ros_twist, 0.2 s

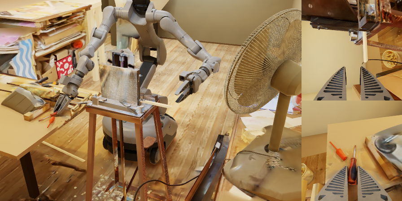R 841 -113 8, 71 -17 -69, -24 -97 -1, 27. L 658 557 162, 95 -23 -23, -23 1 -97, 43. Base. Camera 1926 997 825, -81 -38 -46, -43 90 0

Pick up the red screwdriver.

right_twist: {linear: {x: 0.002, y: -0.018, z: 0.002}, angular: {x: 0.01, y: 0.00, z: -0.02}}
right_gripper: {position: 0.019}
left_twist: {linear: {x: 0.000, y: 0.000, z: 0.000}, angular: {x: 0.00, y: 0.00, z: 0.00}}
left_gripper: {position: 0.045}
cmd_vel: {linear: {x: 0.000, y: 0.000}, angular: {z: 0.00}}
